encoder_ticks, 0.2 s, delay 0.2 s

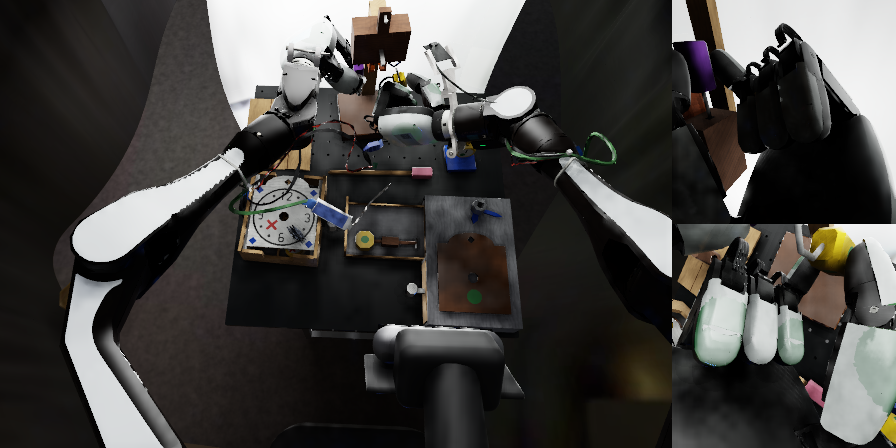R joints -20 -98 120 -107 53 -76, 648 -2 116, 81 4 -59, 29 -89 34, 20, tips 40 94 68, 43 51 75, 23 76 1, 39 72 -12, 53 71 -25. L joints 16 -85 96 -94 -31 105, 651 77 138, 33 -88 -33, 94 35 1, 18, tips 34 -94 74, 36 -54 81, 15 -76 10, 30 -76 -4, 44 -76 -15. Camera 114 81 784, 36 2 -93, 6 -100 0
1818,931,3418,827,2654,1185,20,40,94,68,43,51,75,23,76,1,39,72,-12,53,71,-25,2231,1084,3139,976,1696,3247,18,34,-94,74,36,-54,81,15,-76,10,30,-76,-4,44,-76,-15

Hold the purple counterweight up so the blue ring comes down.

1815,914,3451,852,2676,1173,0,41,95,68,43,51,76,23,76,1,39,72,-12,53,71,-25,2234,1083,3138,978,1701,3243,0,34,-94,74,36,-54,81,15,-76,10,30,-76,-4,44,-76,-15
